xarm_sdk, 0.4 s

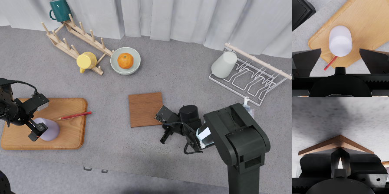R 363 -70 22, 43 57 -70, -79 61 1, 0. L 337 399 147, 0 0 -100, 67 74 1, 89. Camera 141 -2 886, 36 -1 -93, -4 -100 -1
right.set_servo_cartesian([363.3, -69.8, 22.1, 179.2, 45.6, -127.9])
right.set_gripper_position(0)
left.set_servo_cartesian([337.0, 399.2, 146.6, 179.7, 0.0, 137.6])
left.set_gripper_position(848)

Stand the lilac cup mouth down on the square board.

right.set_servo_cartesian([358.3, -73.5, 13.4, 178.9, 43.4, -128.6])
left.set_servo_cartesian([340.0, 400.5, 108.5, 179.5, 0.1, 137.8])
left.set_gripper_position(812)
